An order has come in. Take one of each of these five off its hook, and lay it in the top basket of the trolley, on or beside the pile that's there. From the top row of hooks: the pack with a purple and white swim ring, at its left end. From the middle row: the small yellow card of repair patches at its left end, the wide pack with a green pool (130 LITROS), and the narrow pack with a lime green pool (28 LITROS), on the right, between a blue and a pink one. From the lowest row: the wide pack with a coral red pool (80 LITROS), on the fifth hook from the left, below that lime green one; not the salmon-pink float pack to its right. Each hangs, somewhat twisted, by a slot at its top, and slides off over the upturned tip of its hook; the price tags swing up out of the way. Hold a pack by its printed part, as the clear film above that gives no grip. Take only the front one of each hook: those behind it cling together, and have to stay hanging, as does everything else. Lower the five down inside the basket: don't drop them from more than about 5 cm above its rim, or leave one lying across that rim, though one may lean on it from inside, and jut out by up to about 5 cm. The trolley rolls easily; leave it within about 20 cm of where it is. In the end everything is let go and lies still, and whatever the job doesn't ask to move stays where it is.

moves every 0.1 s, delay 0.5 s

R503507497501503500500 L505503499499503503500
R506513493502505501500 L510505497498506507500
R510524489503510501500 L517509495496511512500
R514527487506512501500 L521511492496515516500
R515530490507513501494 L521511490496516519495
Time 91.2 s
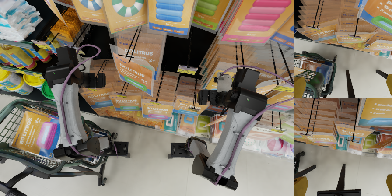C565 R570644318501588547600501497094 L433646342502589546600497501095

R517530494508514501494 L519510489497516520495
R519530500508513501494 L517509490497516521495
R520529502508513501500 L516510491497516521500
R523530505508513502500 L515510491497516522500
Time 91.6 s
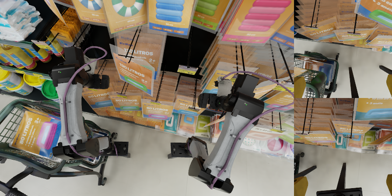C565 R572650314503589546599502489094 L437649342501590543600503492095

R523529506508513502500 L515511491497515522500
R524528506508513501495 L515512492497515522495
R524528507508512501495 L515513493497515522495
R525528507508513501495 L515515494496515523494
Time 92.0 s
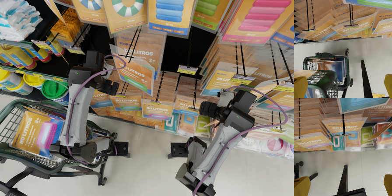C565 R577662309510587548596504473088 L447654339493592538594519471089

R525528506508513501500 L515515495495515523500
R526528506508513501500 L515515495495515524500
R526529506508513501500 L514515495496515524500
R527530505508513501495 L514515494496515525495
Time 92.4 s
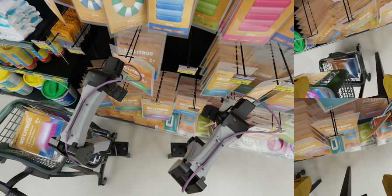C565 R583673308514587548591507460085 L455658337485591538583533454087

R527530505508513501495 L514514494496516525495
R528529504508513501494 L514513495497516525495
R529528504508513500500 L514513495497516525500
R529528503509514500500 L514513495497516525500
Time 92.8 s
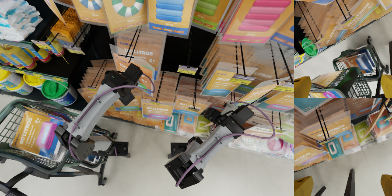C565 R590685308519586548583511446081 L464664336474589538562546437081

R529528503509514499500 L514513495497517525500
R529528502509514499495 L514513495497517526495
R530527503509514498495 L514512495497517526495
R531527503509514498495 L515511495498517526495
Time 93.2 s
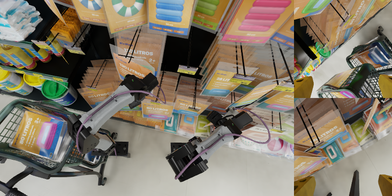C565 R597697307522586547574516435075 L473669334464584541539554425075

R531527503510515497500 L515510496498518526500
R533527504510515497500 L516508497498518526500
R534526505510516496500 L516508498499518527500
R536524509510516496495 L518507500499519527495
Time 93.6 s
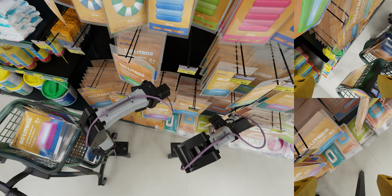C565 R603710305525586545562522425071 L481675333456577546514556419072

R537523511511517495495 L519505501499519526495
R531511509509513494500 L511498503500514520500
R529509508508513493500 L509497505500512519500
R528507508508512493500 L508497507500511519500
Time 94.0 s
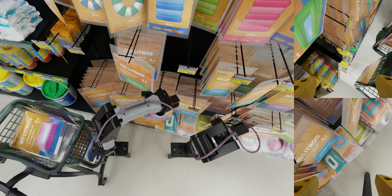C565 R609723304528585544549527417068 L489682331450569552487554416068

R525513507507512496500 L510499507499512519500
R519509505505509497500 L506497505499510517500
R521503506505508495495 L504496506500509515495
R521500507505507494495 L504494508500508513495
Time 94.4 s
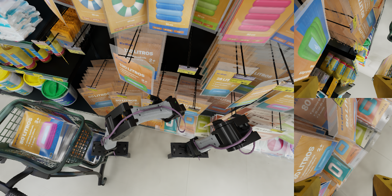C565 R616732306532583545537533413063 L496687330447561559465547419064

R518503507505506495500 L505496508500507513500
R514504506504505496500 L505497507500506513500
R513503506504505496500 L504497507500506512500
R513503507503504496500 L503496507500506512500
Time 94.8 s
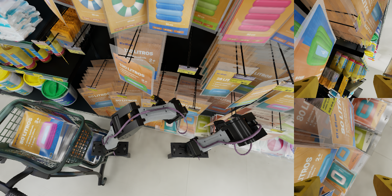C565 R620738306537582544528536411063 L499690332446556563453541422063

R513503507503504497500 L503495506500506512500
R512503506503504497500 L503496507501505511500
R509501505503503497500 L501495505501504509500
R506499504502502498500 L500494503501504508500
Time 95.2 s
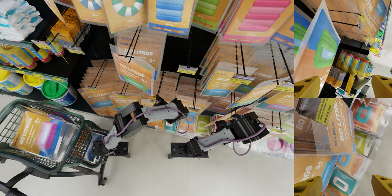C565 R623740307541580545523538411059 L501691334445553565446538424060

R505498504 L499493503501503507500
R504498504 L499493502501502507500
R504498504 L498493502501502506500
R503498503 L498493502501502506500
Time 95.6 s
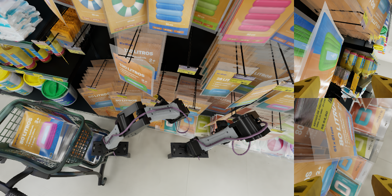C565 R626742308543579544520540410059 L502692335445550567442534426060

R503499503 L497494501500502506500
R502499501 L497495500500501505500
L498497500499501504500
L499499499
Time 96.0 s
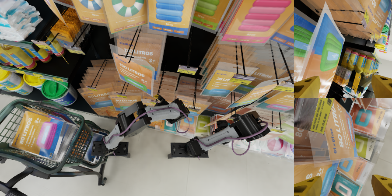C565 R626742308544578544519540410059 L502692335445549567441534427060

L499500499
hold
hold
hold
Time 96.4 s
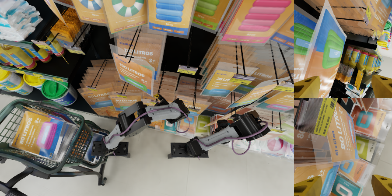C565 R627742309545577545520541411059 L502691336444547568439532428060

R494504504497500497500 L504503506498500502500
R488506508493500494500 L507506512495501505500
R480511514489500489500 L512511522491502509500
R477513515486502485500 L513514529488503512500
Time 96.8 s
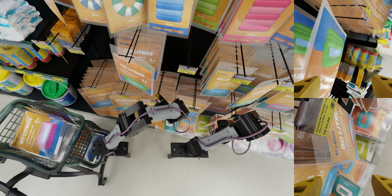C565 R627742309545577545520541411059 L502690336443546568438530428060

R485515516485505481500 L512516535485504514500
R495513516485508477500 L511516535484505516500
R509510516487511473500 L500516531487505513500
R517508516489512471500 L489517527490504510500
R527508509493513476500 L480517525494502506500
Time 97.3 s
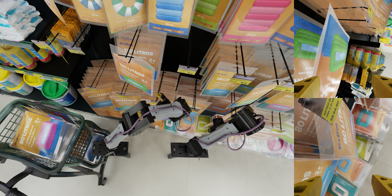C565 R621745313546578541526533409059 L506692339443546568435524428060

R532509501495512482500 L479517525497502502500
R534510496497510488500 L480514521
R533512494497507493500 L482509517502501497500
R528514496497504496500 L484501513504501494500
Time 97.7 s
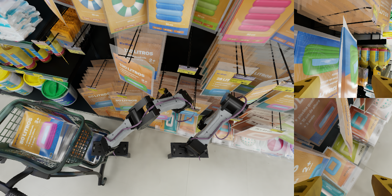C565 R614754322559575530533511406059 L509697350439547563430506429060

R523514499497502498500 L485496510505501493500
R517514505497501499495 L485495506505501493486
R513514508496500500495 L486494505504500494486
R507514506496500502488 L492494505504500494460
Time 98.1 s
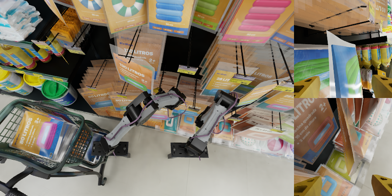C565 R622760327573565523527504404059 L500706355435547560430494429060

R503514502495500502490 L497493505504500494460
R499512495494500503460 L499492505504500495470
R497510492494500503460 L500491504504500496484
R496507492495500502470 L499490502502500498487
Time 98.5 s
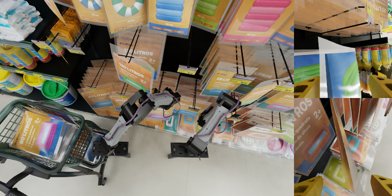C565 R630763330576561521524504403056 L494708356436547561429494430050

R497506493496500502487 L498490502502500498487
R497506493496500502488 L499491502502500498488
R497506493496500502488 L499491502
R497506493496501502490 L499492503
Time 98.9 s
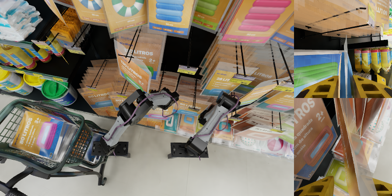C565 R633765333576561521524504403022 L493708357437548561429498429015

R497506493496500502490 L499489503
R497506493496501502490 L499485503
R497501493496501502490 L499484498503500500490
R497496494497501502490 L497483493504500501490
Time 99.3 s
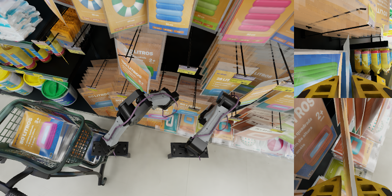C565 R633765333576562521524503403012 L493708357438549561429499429014

R495495490497501503490 L495482485503500502490
R493493488497501504490 L492482478503500502490
R490490482497501505490 L492483473504500501490
R488488479498500507490 L491484470505499501490
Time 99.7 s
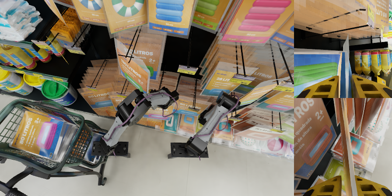C565 R633765333576562521524502403012 L493707356439551561429499429014

R489484476498501508490 L491485469507498500490
R491481476499501508490 L489486468508497500490
R493479477499502508490 L487489466508497500490
R494478478499502508490 L486492464506498501490
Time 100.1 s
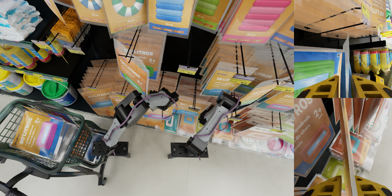C565 R631765331575563519525500403012 L491704352439552560428496430014

R495478476500502507490 L478489465506494498490
R495480472500503506490 L471484467506491494490
R495485468500503505490 L465479469506488491490
R494489465499504504490 L463477468506487490490
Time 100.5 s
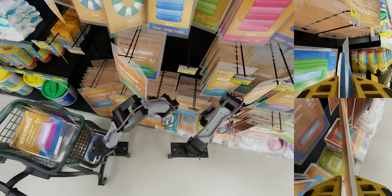C565 R627762323569571516526497404012 L490703342440551561428498430014

R495491469500503502490 L460477473504486490490
R504486481505501498490 L458479477502486491490
R508486493508504497490 L455478485501486493490
R507488499509508498490 L452478491501485494490
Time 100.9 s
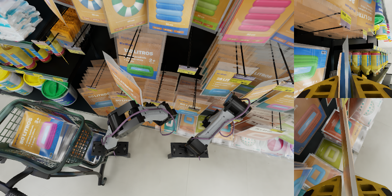C565 R624757315561578515527497404012 L485701331441553561431506428014

R503490502508509500490 L452480496502485497490
R497491501507510503490 L457483498502487500490
R496491499506510503490 L465486499501490503490
R502490502506508500490 L476491498500494506490
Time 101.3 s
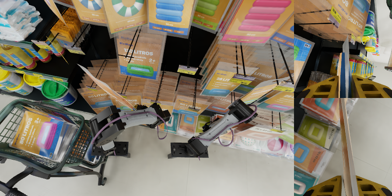C565 R613761298546589502523490403012 L475694324445561556444523420014

R505489505506507499490 L479492499500495506490
R507488507507507499490 L480493499500495507490
R508487508507506498490 L479492500500495506490
R508488508507506498490 L481492500500495506490
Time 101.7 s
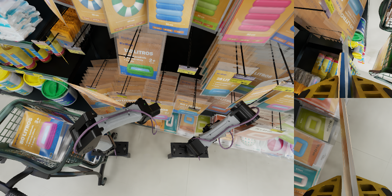C565 R609763294538592500518493402012 L464688324445566550462533414014

R507489507506505498490 L482492500500496507490
R506490506505505499490 L483493500500497507490
R506489506505505498490 L484492500500497507490
R506490507505505498490 L484492500500497507490
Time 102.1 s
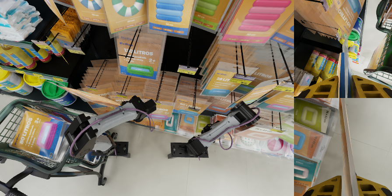C565 R605763292531595498513493401012 L459686325443567548469536412014

R509490508505504497490 L487493500499499508490
R511490508505504496490 L489495499498500508490
R513490509505503495490 L491495499498501509490
R515490510506503494490 L492496499498501509490
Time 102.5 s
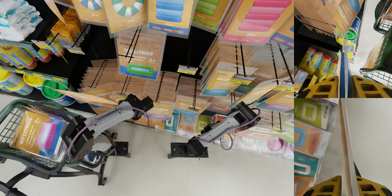C565 R603762292527596497511494401012 L456685325442568546474539411014

R515491510506502493490 L492496499498501509490
R516491510506502493490 L492496499498501509490
R515492510505502493490 L493496499498501509490
R512494508504502495490 L494496500499501508490
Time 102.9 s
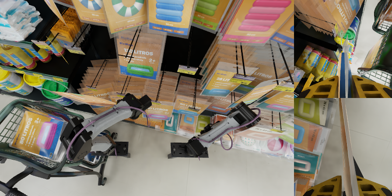C565 R601762291523597496509494401012 L454684326442568545477540411014

R508496505503501496490 L496497502500501506490
R503499502 L498497502501501503490
L500498502
hold
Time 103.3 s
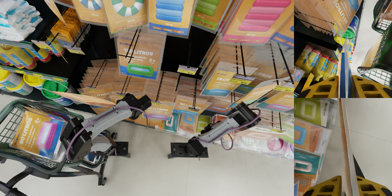C565 R602761292525597498508496400012 L454684325441567544477539411014

hold
hold
hold
hold
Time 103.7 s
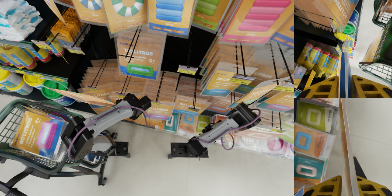C565 R605760294529596501506499400012 L452683325438564544474536411014

hold
R498501499
R492507500500501506490 L494497503503496498490
R487512502500502511490 L486494505505492497490
R475521504501503518490 L475489509509487496490
R466526505502503523490 L468484512514484495490
R456526506502503525490 L465479515518482494490
R449523507501502527490 L465477516519481494490
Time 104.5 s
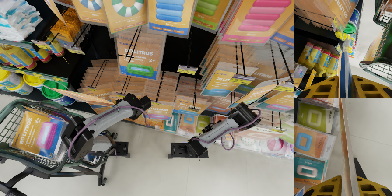C565 R605760294529596501506499400012 L452683325437564545473536411014

R443518507500499527490 L466477518520481494490
R440514506499497527490 L467476520521482494490
R438508502498494527490 L468475521523483494490
R436503497496492527490 L468474522523483494490
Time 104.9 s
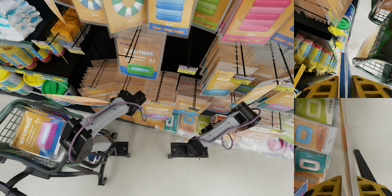C565 R601765296518598503503502400012 L443681327432563538488541410014

R434498492495488527490 L468474522524483495490
R432494488493485527490 L468474523525482495490
R431490485492482526490 L468474521525482496490
R430487482492480525490 L467474521525482496490
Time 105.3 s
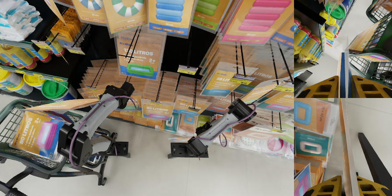C565 R590771300499600505505505400012 L430677330426561530510553416014

R431484479492478524490 L467476521525482497490
R432482475491477524490 L466478521525481497490
R434479472490477523490 L466480521526481497490
R437477470490477523490 L464479521527480497490
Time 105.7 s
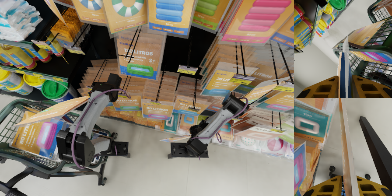C565 R577771302484599503518506402012 L419672333423559523529565430014

R441474469491477522490 L463479521527480497490
R445473470491477521490 L462480521527480497490
R448472469492477520490 L461481521527481497490
R450471468492477520490 L461483521527481497490
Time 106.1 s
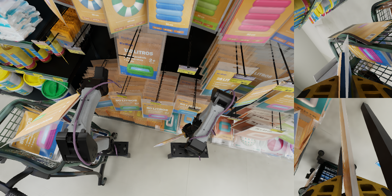C565 R563770303473596496541508409012 L407667335420558515544574448014

R453470465493478519490 L461484522528482497490
R455470464493478519490 L461485523528483497490
R459471465494478518490 L460487523527483497490
R461472467495478518490 L459487523527483498490
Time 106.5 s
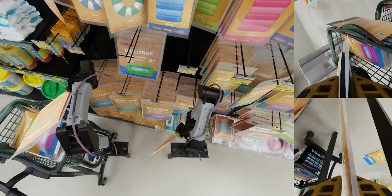C565 R550767301466593487564513424012 L394663336418557504554580472014

R464473471497479517490 L459489524526484499490
R466473472498479517490 L460491523525485500490
R468474475500479517490 L459493523524486501490
R469475478502479517490 L458494523523486501490
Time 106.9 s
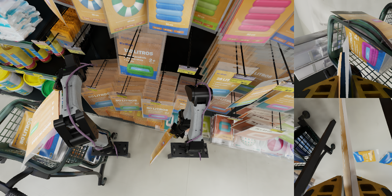C565 R540762298463591482581522445012 L381660338418557494557582498014

R469477482503480517490 L457496521522486502490
R469477485505480517490 L457498519520487503490
R469478488506480516490 L458502515518488504490
R470478490507479516490 L458505511516488504490
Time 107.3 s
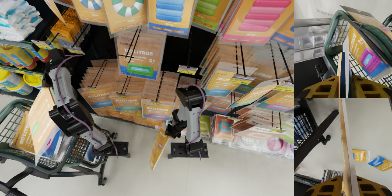C565 R531758296461589479589532468012 L367658341419557486554581522014

R471479492507480516490 L458507506514489505490
R473480494507482516490 L457508503512488506490
R477483492505485514490 L465505502511491506490
R478483492504486514490 L464504500510491507490
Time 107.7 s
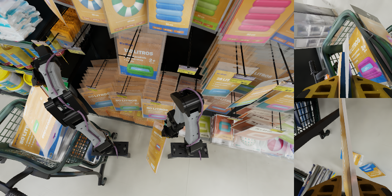C565 R525754295458589481591541492012 L353660343421557478546579540014

R477483495505486514490 L464505497508491507490
R476482497506486514490 L461505495508490508490
R474481501508486515490 L460510491507490508490
R473481503510486515490 L462513488506490508490
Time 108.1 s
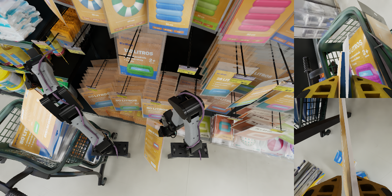C565 R519750296455588485587547515012 L341666342424558469540578549014

R474481504510486515490 L464512488506491508490
R474480505510486515490 L464512488507492509490
R474480507511486516490 L464512488508492509490
R473479508512486516490 L465512488508492509490
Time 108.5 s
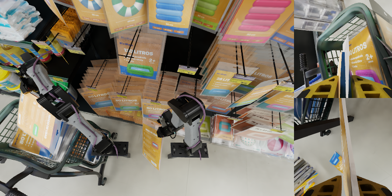C565 R517748296453587488583549529012 L331672338427557462533578553014

R472478509513486517490 L464515487508493509490
R470476510513486518490 L464516487508494509490
R470475511513486518490 L466514489507495510490
R472477508510488517490 L472508495507497509490
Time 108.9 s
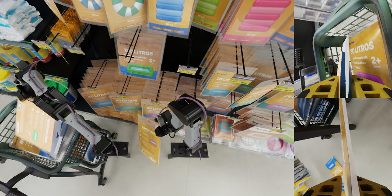C565 R513746299448585494576549542012 L323681330431556453527579554013

R472476507509488517490 L477508497505498507490
R473476506508489516490 L481507498504499506490
R473477505508489516490 L482505497504499505490
R473477505507489515490 L483503498504499505490
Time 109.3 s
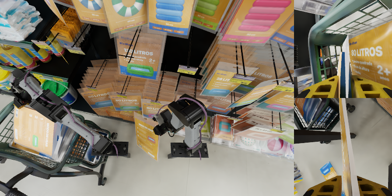C565 R510744303444583500570547554012 L315688323435555447520579557013

R474477505507490515490 L484502497504499505490
R475478504506490515490 L484500499504499505490
R475478504506491515490 L484498501504500506490
R475478505506491515490 L484496502505500506490
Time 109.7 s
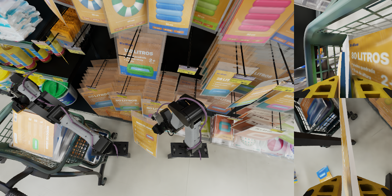C565 R508743305440580503565546561012 L311694319436554445517579558013

R475478504505491514490 L485496502505500506490
R476479503505491514490 L485496502504500506490
R478480502504491513490 L485495503504501506490
R478481502504491513490 L486492505505501507490
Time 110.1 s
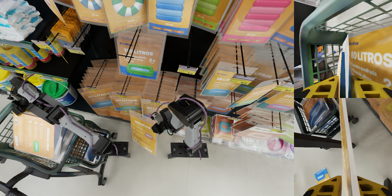C565 R506742306438578505561545565011 L309697316438554443516580558013

R478481501503492512490 L487490506505501507490
R479481501503492512490 L488490507505501506490
R479481501502492512490 L489490506504501506490
R480482502502493512490 L488490507505501506490
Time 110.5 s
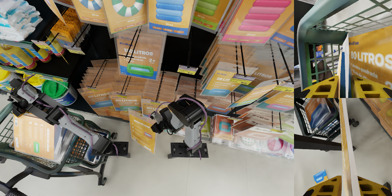C565 R505741307436576506560545567011 L308699314439554442516580558013

R483484502502494510490 L490492506504501506490
R488488500501496507490 L491493505504501505490
R494493497500497504490 L494496504503501503490
R498498496 L497497502
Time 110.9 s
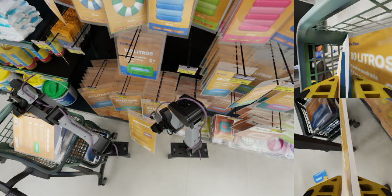C565 R505740307435576506558544568011 L308699314439554442516580558013

R501501497 L499499501
R502502498
R502503499
R503503499
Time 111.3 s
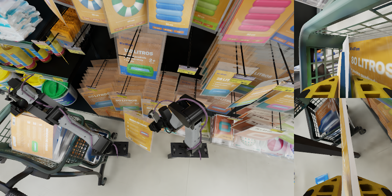C565 R500737309429570505551547572011 L306698315437553443513579560013

R502503499
R502503499
R502503499
R502502499
